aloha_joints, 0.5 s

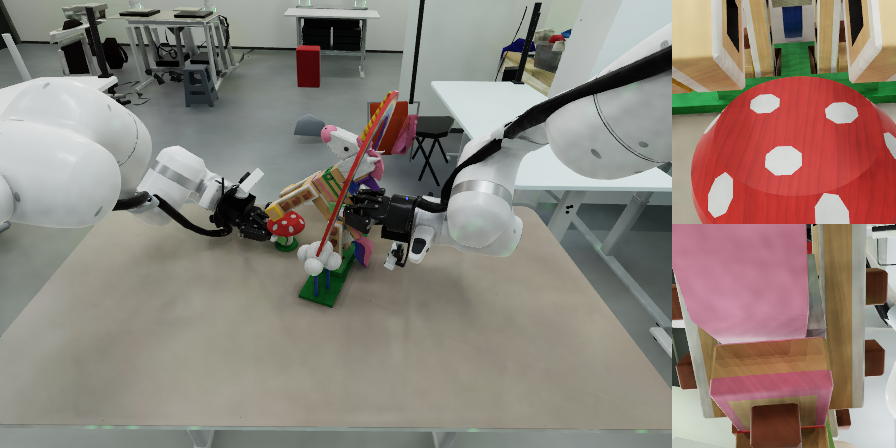R joints 18 13 3 -131 127 116 29, 550 -15 160, 35 93 -6, -94 35 -1, 32. L joints -14 47 10 -85 -70 89 139, 597 107 25, -34 -87 -35, -93 36 0, 29. Camera -69 1 584, 79 -2 -61, -1 -100 2
[-0.249, 0.822, 0.181, -1.481, -1.228, 1.559, 2.422, 0.35, 0.322, 0.228, 0.055, -2.286, 2.213, 2.024, 0.510, 0.39]

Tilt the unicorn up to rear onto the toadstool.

[-0.251, 0.820, 0.183, -1.480, -1.224, 1.558, 2.421, 0.62, 0.322, 0.228, 0.055, -2.288, 2.212, 2.026, 0.510, 0.01]
